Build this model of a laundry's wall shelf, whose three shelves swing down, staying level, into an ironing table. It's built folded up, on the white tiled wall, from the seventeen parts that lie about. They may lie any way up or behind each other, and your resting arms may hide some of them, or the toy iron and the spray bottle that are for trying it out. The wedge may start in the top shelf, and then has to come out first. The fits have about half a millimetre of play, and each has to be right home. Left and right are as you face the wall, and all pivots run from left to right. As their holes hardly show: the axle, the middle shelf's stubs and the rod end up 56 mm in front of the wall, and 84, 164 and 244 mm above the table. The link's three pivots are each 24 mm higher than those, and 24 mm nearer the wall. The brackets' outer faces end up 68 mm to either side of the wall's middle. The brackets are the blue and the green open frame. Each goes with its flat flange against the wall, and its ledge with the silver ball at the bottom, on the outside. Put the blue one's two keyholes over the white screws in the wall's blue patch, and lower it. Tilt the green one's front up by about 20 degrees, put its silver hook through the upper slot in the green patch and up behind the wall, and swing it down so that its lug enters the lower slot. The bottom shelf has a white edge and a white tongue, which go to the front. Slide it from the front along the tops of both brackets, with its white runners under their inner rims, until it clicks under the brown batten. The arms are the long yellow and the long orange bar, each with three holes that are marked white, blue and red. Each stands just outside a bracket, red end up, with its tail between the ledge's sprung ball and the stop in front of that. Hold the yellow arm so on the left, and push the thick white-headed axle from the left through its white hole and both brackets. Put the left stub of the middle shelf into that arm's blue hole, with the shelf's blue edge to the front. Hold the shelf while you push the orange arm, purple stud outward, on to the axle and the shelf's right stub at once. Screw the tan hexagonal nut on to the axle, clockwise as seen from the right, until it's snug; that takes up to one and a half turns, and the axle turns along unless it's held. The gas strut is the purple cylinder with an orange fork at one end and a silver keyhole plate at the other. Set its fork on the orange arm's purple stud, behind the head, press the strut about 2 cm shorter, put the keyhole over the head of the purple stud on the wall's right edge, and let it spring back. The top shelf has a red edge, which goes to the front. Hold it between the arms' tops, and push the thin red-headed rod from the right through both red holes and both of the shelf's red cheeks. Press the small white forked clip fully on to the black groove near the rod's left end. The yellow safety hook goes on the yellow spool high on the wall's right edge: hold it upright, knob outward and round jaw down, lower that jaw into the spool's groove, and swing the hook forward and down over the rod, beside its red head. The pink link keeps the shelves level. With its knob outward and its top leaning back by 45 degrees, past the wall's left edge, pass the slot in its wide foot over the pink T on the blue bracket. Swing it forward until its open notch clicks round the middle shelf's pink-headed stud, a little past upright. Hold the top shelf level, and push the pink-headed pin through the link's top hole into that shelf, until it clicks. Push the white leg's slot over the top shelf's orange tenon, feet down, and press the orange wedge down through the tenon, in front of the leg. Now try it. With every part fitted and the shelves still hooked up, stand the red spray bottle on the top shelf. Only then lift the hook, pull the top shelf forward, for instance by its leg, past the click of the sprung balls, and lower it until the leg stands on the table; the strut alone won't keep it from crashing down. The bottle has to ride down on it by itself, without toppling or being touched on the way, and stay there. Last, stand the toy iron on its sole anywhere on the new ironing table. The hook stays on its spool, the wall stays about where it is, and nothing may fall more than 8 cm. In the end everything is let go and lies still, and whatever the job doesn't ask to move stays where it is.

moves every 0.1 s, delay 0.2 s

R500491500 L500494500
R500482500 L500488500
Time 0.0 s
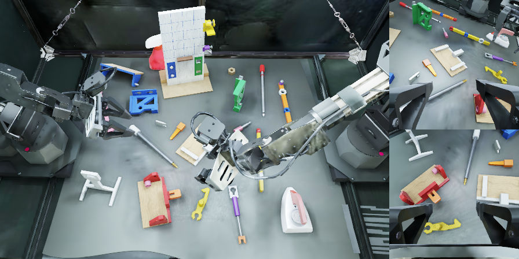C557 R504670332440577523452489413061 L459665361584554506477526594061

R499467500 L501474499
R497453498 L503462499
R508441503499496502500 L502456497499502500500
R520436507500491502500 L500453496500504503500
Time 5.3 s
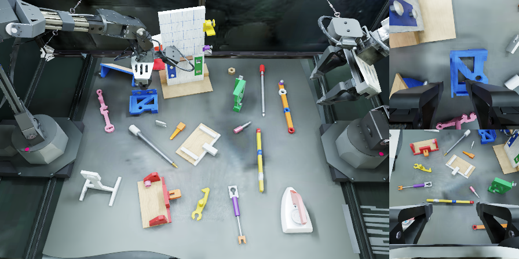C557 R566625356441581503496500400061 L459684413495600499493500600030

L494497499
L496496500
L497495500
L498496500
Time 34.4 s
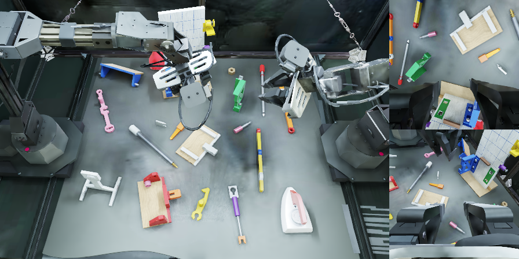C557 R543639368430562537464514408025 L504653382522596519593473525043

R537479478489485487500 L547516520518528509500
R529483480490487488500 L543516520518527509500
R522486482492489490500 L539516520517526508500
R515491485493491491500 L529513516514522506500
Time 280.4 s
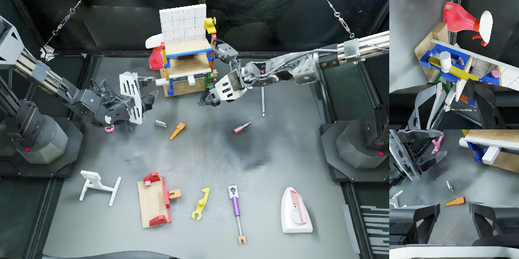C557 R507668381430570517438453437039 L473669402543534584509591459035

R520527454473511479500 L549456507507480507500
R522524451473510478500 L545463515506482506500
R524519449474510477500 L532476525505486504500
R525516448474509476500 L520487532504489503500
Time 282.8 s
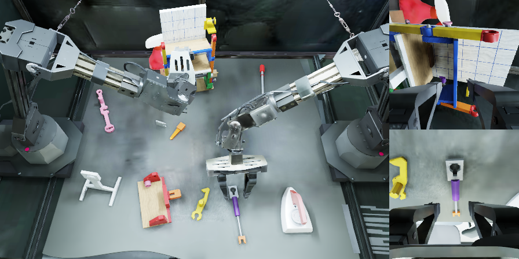C557 R528692318505586450400501493039 L496651412506526597506596474035

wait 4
L500501505
L499503511
L500503511
L499504511
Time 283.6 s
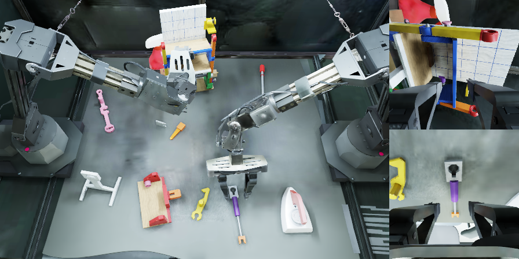C557 R528692318505586450400502493039 L497651413506526597506596474035

L500505508
L500506508
L500506507
L500507507
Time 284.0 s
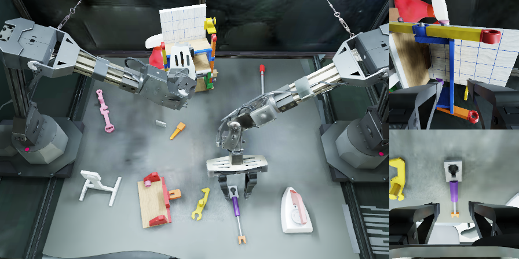C557 R528692318505586450400502493039 L497651416506525597507596474035

L500508508
L500508508
L500508505
L500508502
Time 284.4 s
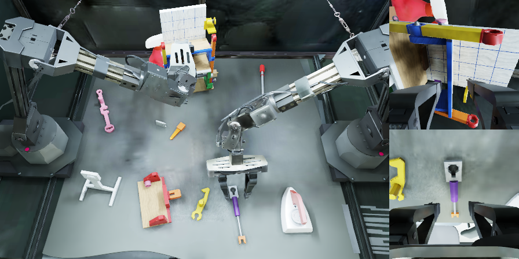C557 R528692318505586450400502493039 L497651419506525597507596474035

L500508500
L500508500
L500508500
L500508500
L500507500
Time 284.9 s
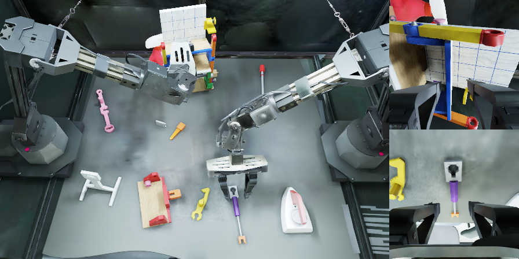C557 R528692318505586450400502493039 L497651420506525597507596474035

L499505500
L500503500
hold
L500501500500501501465
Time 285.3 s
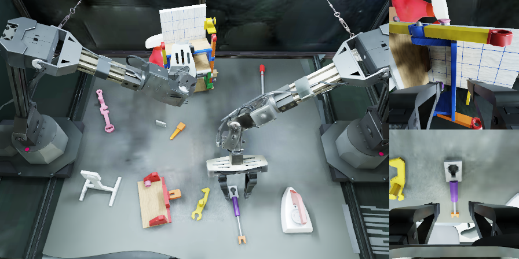C557 R528692318505586450400502493039 L497652420506526597507596474035

L500499500500501500465
L499499500500500500479
L499500500499500500495
L499500500499500500495
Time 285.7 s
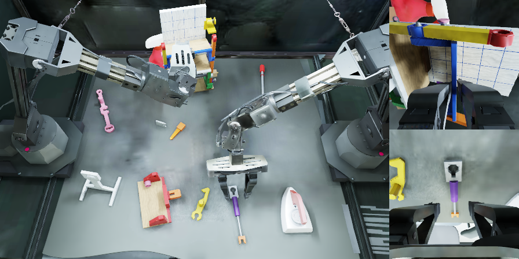C557 R528692318505586450400502493039 L497653420506525597506597475005

L499500500499500500495
hold
hold
hold
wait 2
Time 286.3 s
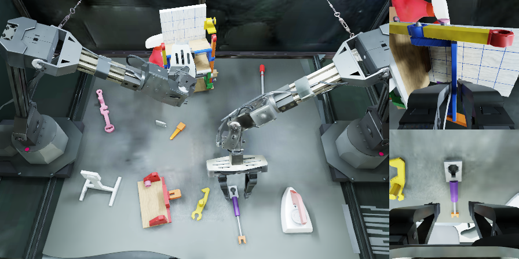C557 R528692318505586450400502493039 L497653420506526596506596474005

L500499499506500502495
L500499498512500503495
L501500497516500504495
L502500498518500504495
L502500499516501503495
L502500500513501503495
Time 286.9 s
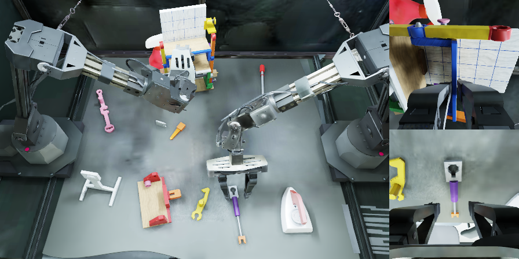C557 R528692318505586450400502493039 L496652419505514599503599486005

L502500500508501502495
L502500501504500501495
hold
hold
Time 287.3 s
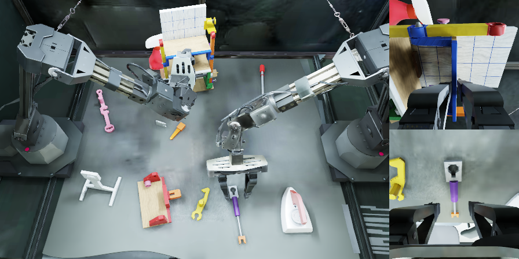C557 R528692318505586450400502493039 L496652419506502600500600498005

hold
hold
hold
hold
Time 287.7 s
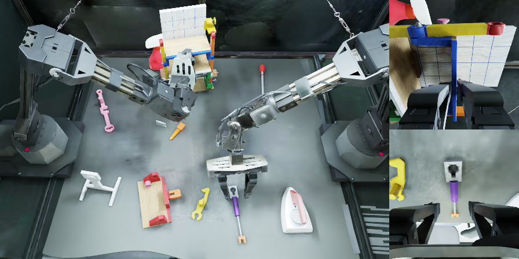C557 R528692318505586450400502493039 L496652419506500600500600500005

hold
hold
hold
hold
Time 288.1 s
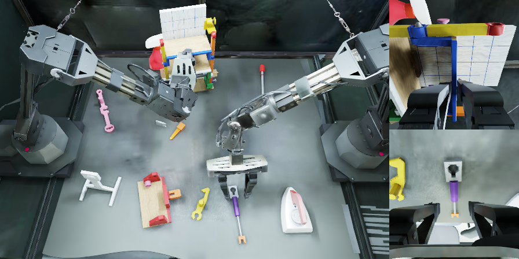C557 R528692318505586450400502493039 L497652419506500600500600500005

L500500500500500500517
L500499500500500500517
L500499500500500500513
L501498498
L501498498
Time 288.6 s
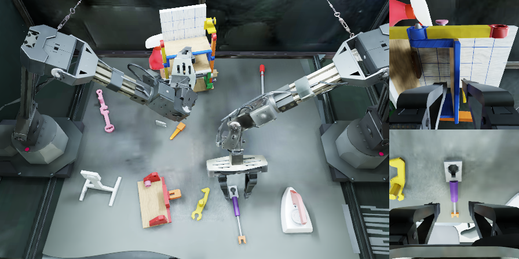C557 R528692318505586450400502493039 L496653420505500600500600500019

L501499498
L501499498
L501499498
L501499498
L501499498
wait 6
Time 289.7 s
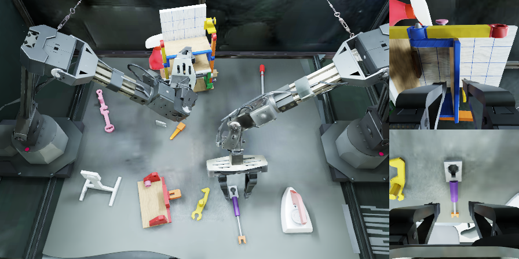C557 R528692318505586450400502493039 L497653420505500600500600500021

R500508495
R501514490
R502515490
R503515491
R502514493
R502514494
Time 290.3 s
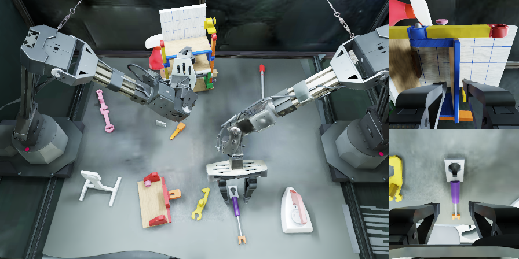C557 R528695316505586450400501493039 L497653420505500600500600500021

R503512494
R503511494
R503511495
R503511495
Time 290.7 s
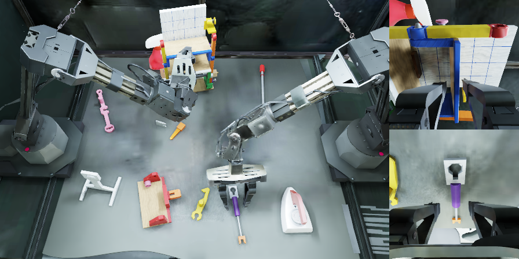C557 R528698314504586450400501493039 L497653420505500600500600500021

R503511496
R502508497
R503505498
R503504498
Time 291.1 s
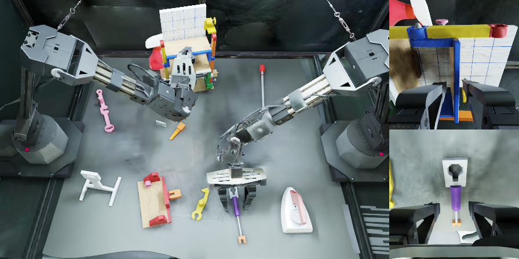C557 R528701312504586450400501493039 L497653420505500600500600500021

R503504499
R502503499
R502503499
R501503500
hold
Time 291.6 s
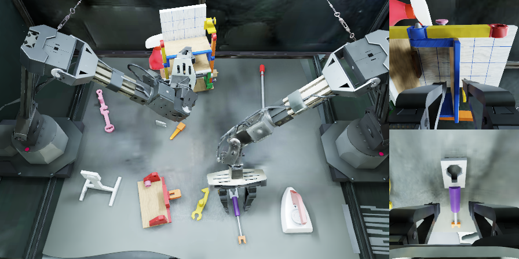C557 R529701312505586450400502493039 L497653420505500600500600500021

hold
hold
R500500500500499500460
R500500500500499500460
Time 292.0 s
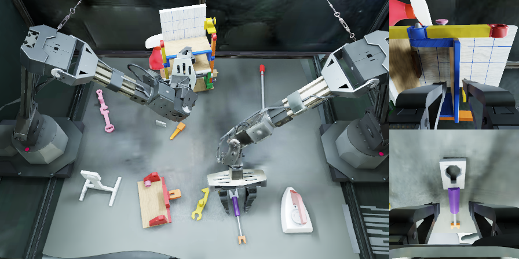C557 R529702312505586450400502493039 L497653420505500600500600500021

R500500500501500500475
R500500500501500500488
R500500500500500500488
R500500500500499500488
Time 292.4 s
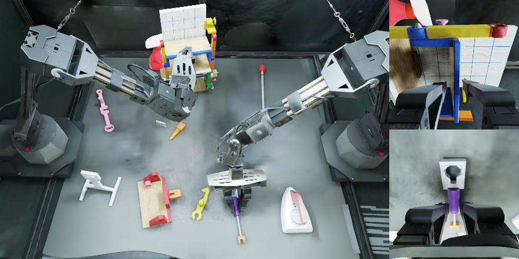C557 R529702312506586450400502492013 L497653420505500600500600500021

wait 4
R500491499 L499500491
R500481500 L499499481
R499467501501499505490 L498500471499500497500
R496454503502497511490 L497500467497499494500
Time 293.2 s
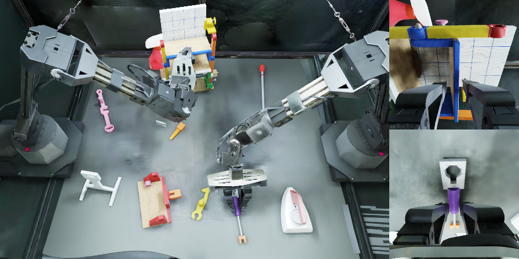C557 R530702312507587450400503491013 L496652418505500600500600500021

R497450520503494519490 L494500470493496484500
R501452536505491525490 L493499475490494476500
R501458556506491528490 L491496478487492471500
R500464568506492528490 L488495479486490469500
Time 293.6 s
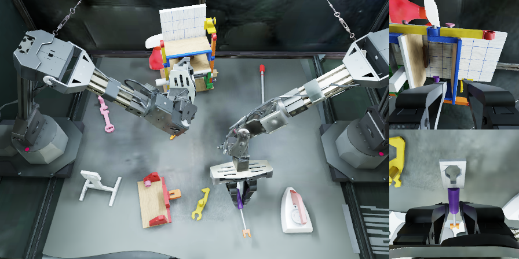C557 R530689315499589454402490484013 L495652407504505600512599495021

R500471574506494526490 L487494480486490468500
R501476574506494525490 L486494481486489468500
R501480574505495523490 L485494482485489468500
R501482573505495522490 L485493482486488468500
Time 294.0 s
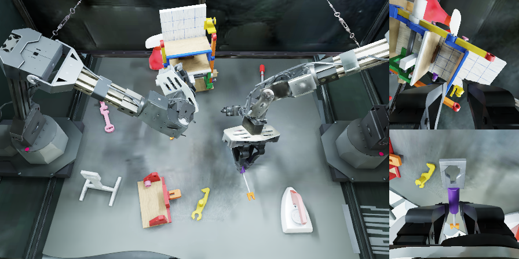C557 R531678337476588459413462468013 L491651400498521598550585483021

R501485573504495521490 L485494482486488468500
R501487572504495521490 L486494482485488469500
R500489573503496521490 L485493484485487469500
R500491574503496520490 L484494484485486470500
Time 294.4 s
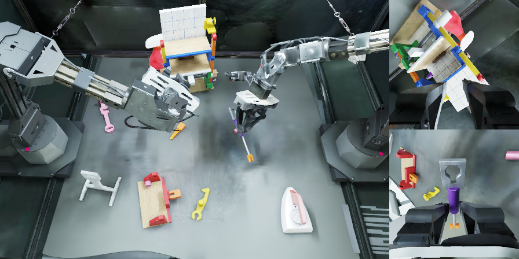C557 R532672362457582461431443456013 L486648393496539592581555480021

R497492576503496520490 L483495484485485470500
R496492576503495520490 L482497484484485471500
R495493576503495520490 L482497484484485472500
R495494577504495521490 L483497484484484472500
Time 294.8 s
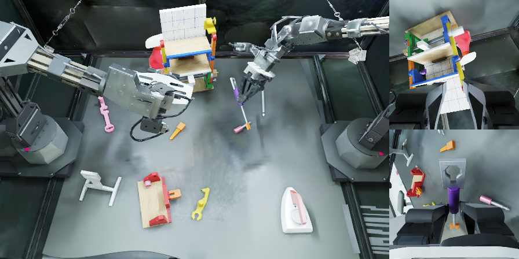C557 R532670386443572460451431446013 L480644388499556583598517490021

R494495577504495521490 L482497484483483473500
R494496577504495522490 L482497484482483474500
R492497575504494522490 L482497484482483474500
R491497574505494523490 L482497484482482475500
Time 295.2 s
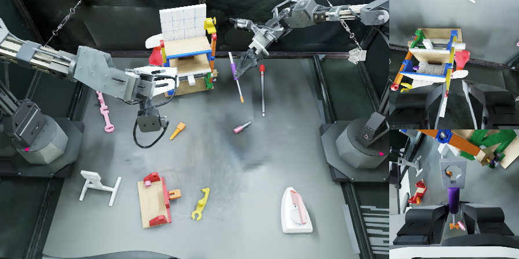C557 R531670409432560458471426440013 L475641383505569572599485507021

R488498566505494522490 L483497483481482476500
R486498557504494521490 L483497483480482476500
R482497538504495518490 L483497483479481477500
R478495522504496515490 L483497483478481478500
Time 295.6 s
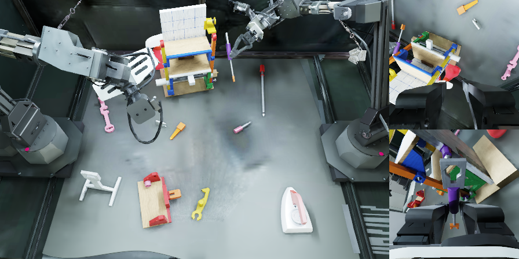C557 R528672435423543453498425434013 L467636378517581556582456538021

R478493509503499510490 L483497483477481479500
R479492501502500506490 L483496484476481480500
R485491499502500504490 L483496485475480481500
R491490501502500504490 L483497485474480482500
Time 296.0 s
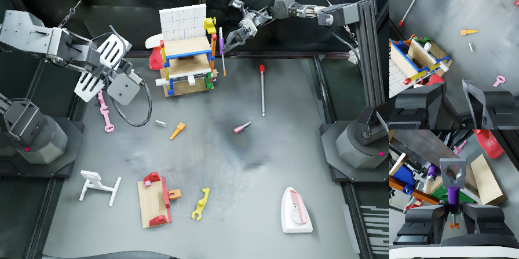C557 R522674442420534451510427432013 L460632372532587538556450566021

R496490504501501503490 L483496483473481483500
R499489505502501503490 L483497482472481484500
R499489505501501503490 L484497482472482486500
R499489505501501503490 L486497482473484488500
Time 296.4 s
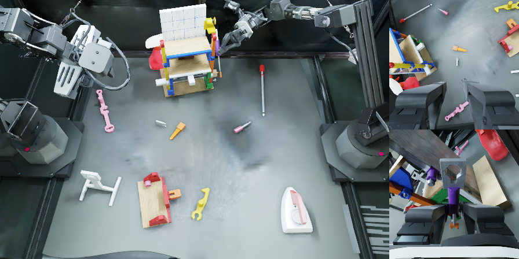C557 R519675441420534450512428432013 L452628366546586519527465590021

R500491504501501503490 L489498483476487491500
R500493503 L492500484479489493500
R500495501 L498504490487493498500
R501495501 L503506495494496501500
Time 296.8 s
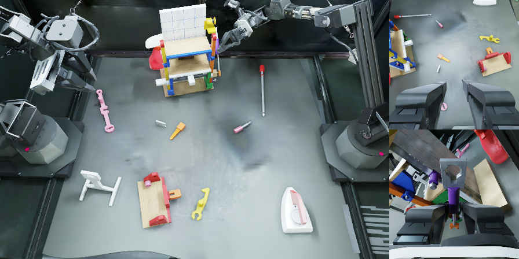C557 R519673441419532451513428432013 L444624361559581502507492599021

R501496501 L506508498497498503500
R501497501 L506508499498498503500
R501497501 L507508499499498503500
R501497501 L507508499499499503500
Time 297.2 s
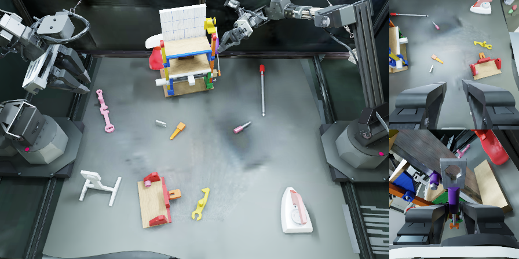C557 R518673441419532451513428432013 L443623359561579498504499600021

R501497501 L506507499
L504504499
L502502500
hold
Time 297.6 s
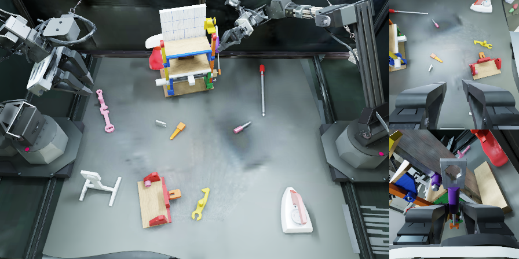C557 R519672442419532451513429431013 L444625359560580498502500600021

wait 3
R496501499
R492500499
R492501498
R491501498
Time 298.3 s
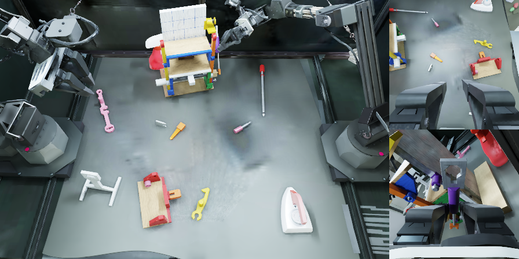C557 R519672442418532452513429431013 L444625359559581498502500600021

R488500497
R487501495
R488504493
R490507492
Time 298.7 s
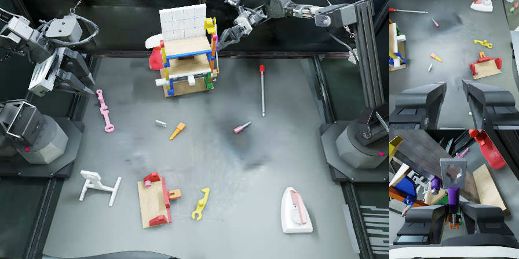C557 R517671443418532453513429430013 L444625359559581498502500600021

R492507493
R494507494
R495507495
R495507494
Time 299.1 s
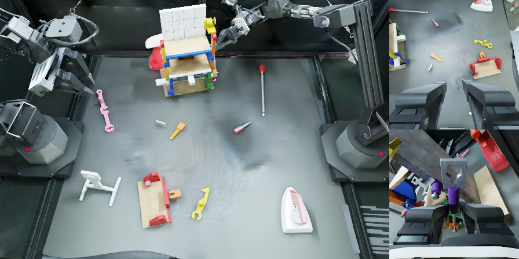C557 R515671442418532453513430430013 L444625359559581498502500600021

R497507495
R498506497
R500504499
R500503500
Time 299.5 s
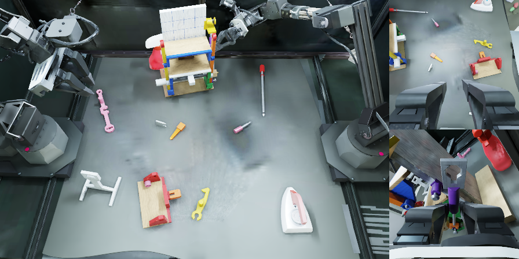C557 R514672441418532452513429430013 L444625359559581498502500600021

hold
hold
hold
hold
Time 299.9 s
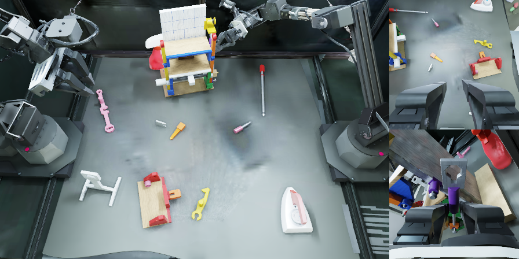C557 R514673440419532452513429431013 L444625359559581498502500600021

R500502498500499499490
R500505496
R500506494
R500506494
R500506494
R501504495
R500503495
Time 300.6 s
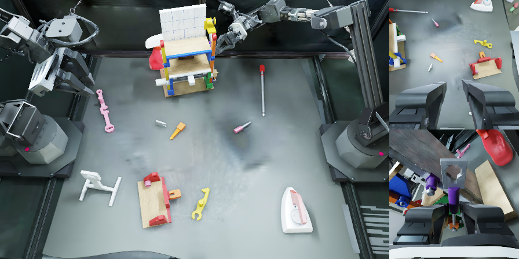C557 R514675439419532451513428432013 L444625359559581498502500600021

R499501496
R499500497
R498500496
R498500497
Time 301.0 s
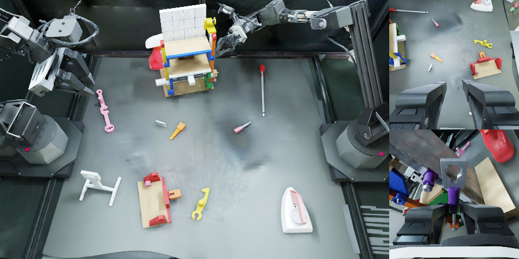C557 R514677438419532451513428432013 L444625359559581498502500600021

R499499497
R499499497
R499500497
R500500497
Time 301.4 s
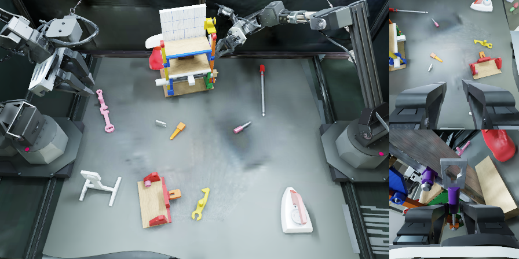C557 R514677437419532451513428432013 L444625359559581498502500600021

R501500496
R501501495
R501501495503499500490
R502501495503500501490
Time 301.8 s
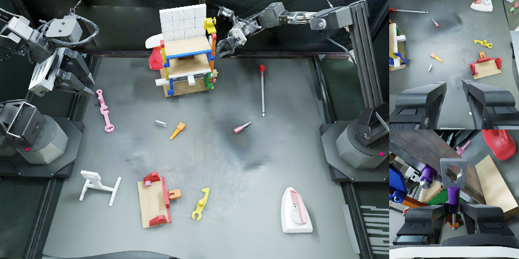C557 R514678436419532451513427433013 L444625359559581498502500600021

R503500495503501503490
R503500497502502503490
R503499498502503503490
R503497501502502503490
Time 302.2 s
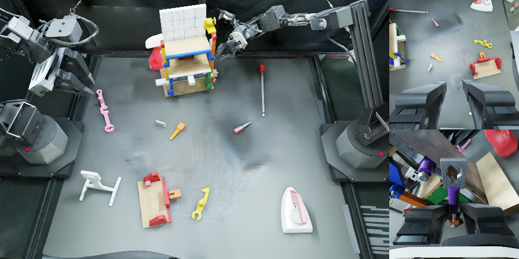C557 R514680434418530451513427432013 L444625359559581498502500600021

R502496502503501502490
R502495502
R502496502
R502496502
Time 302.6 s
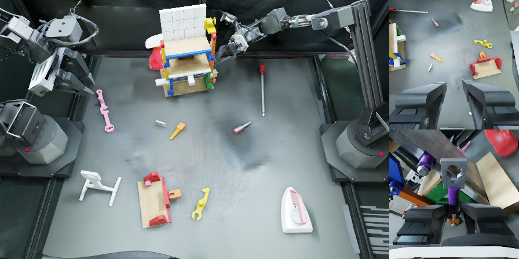C557 R515680434417528453513427432013 L444625359559581498502500600021

R501496502
R501496502
R501498501
R501498500
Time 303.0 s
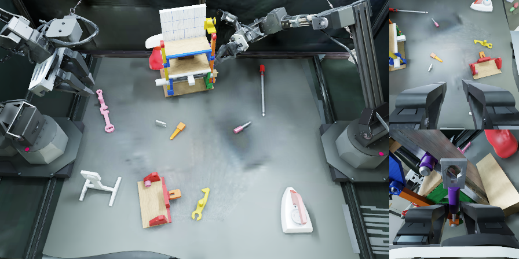C557 R515680434416529453514429431013 L444625359559581498502500600021

hold
hold
hold
hold
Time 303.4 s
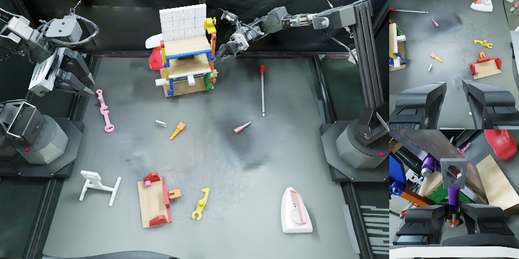C557 R515679434416529454514429430013 L444625359559581498502500600021

R500499497503500501490
R501499495507501502490
R501499494510501503490
R501499493511501503490
R500498492512500502490
R500499492513500502490
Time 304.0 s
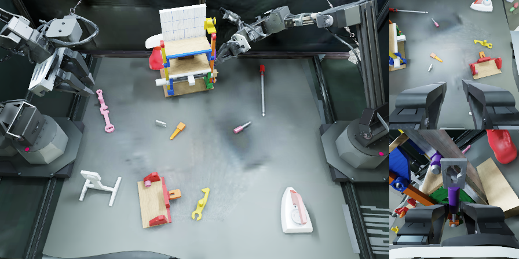C557 R515678433415531458515437424013 L444625359559581498502500600021

R500500494508500501490
R499501496
R499502498
R499502498
